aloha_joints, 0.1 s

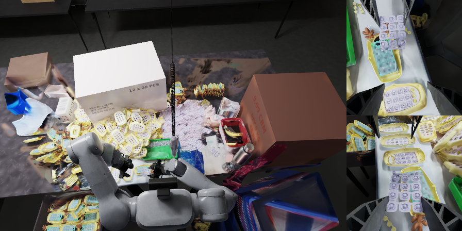R joints -80 -62 38 -108 3 38 34, 277 114 77, 14 74 -66, 98 -18 0, 41. L joints 142 67 -82 -116 -57 -17 -12, 279 231 104, -5 -30 -95, -98 21 -2, 56. Camera -126 -27 1407, 53 -3 -85, -5 -100 0
[2.471, 1.168, -1.427, -2.019, -0.994, -0.292, -0.204, 0.67, -1.390, -1.085, 0.667, -1.885, 0.056, 0.662, 0.590, 0.49]

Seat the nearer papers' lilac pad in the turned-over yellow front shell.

[2.458, 1.122, -1.434, -2.026, -1.037, -0.263, -0.228, 0.68, -1.309, -1.161, 0.616, -1.819, 0.037, 0.673, 0.638, 0.41]
